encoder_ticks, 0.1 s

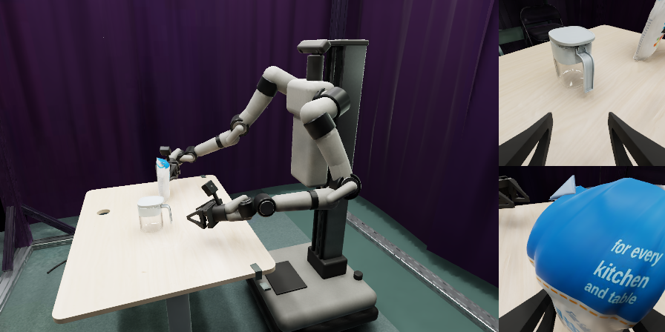R joints -24 12 21 -39 -3 -26 -91, 606 -212 95, 34 92 -21, 94 -34 0, 46. L joints 21 28 1 -120 10 12 -36, 532 126 87, 72 -64 -25, -67 -75 0, 54. Torso joints 457. Base. Camera 668 1098 614, -31 -89 -34, -95 33 0
1773,2184,2286,1599,2019,1755,1012,46,2291,2362,2056,687,2163,2180,1637,54,457,0,0,2048

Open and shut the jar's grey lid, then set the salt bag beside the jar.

1778,2180,2263,1599,2016,1755,1051,0,2291,2357,2054,718,2156,2155,1635,55,466,0,0,2048
